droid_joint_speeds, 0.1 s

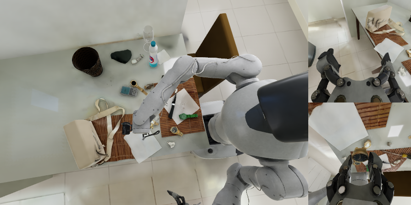R joints 14 -80 -10 -58 14 52 83, 509 -57 151, 0 1 -100, -8 -100 -1, 47. L joints 83 -84 -122 -128 51 -32 -63, 456 339 248, 93 -26 -27, -27 -96 -1, 121. Camera 459 14 1021, -2 -24 -97, -99 13 -1

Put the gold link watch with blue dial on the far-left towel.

[0.16, -0.10, -0.71, -0.36, 1.63, 0.08, -1.33, 0.77, 0.00, 0.00, 0.00, 0.00, 0.00, 0.00, 0.00, 0.00]
